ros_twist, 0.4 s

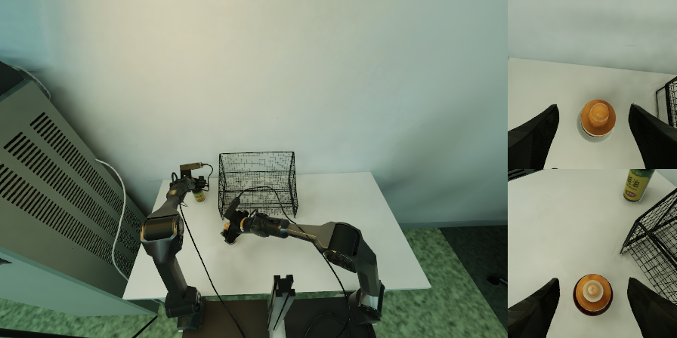R 273 174 131, 35 58 -73, 86 -51 0, 69. L 506 355 142, 68 8 -73, 11 -99 -1, 70. Camera -129 56 930, 67 1 -75, -3 -100 -3

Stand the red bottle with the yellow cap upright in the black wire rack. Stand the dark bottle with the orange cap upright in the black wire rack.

right_twist: {linear: {x: -0.001, y: 0.000, z: 0.000}, angular: {x: 0.01, y: 0.00, z: 0.01}}
right_gripper: {position: 0.029}
left_twist: {linear: {x: 0.000, y: -0.001, z: 0.000}, angular: {x: -0.01, y: 0.00, z: 0.00}}
left_gripper: {position: 0.030}
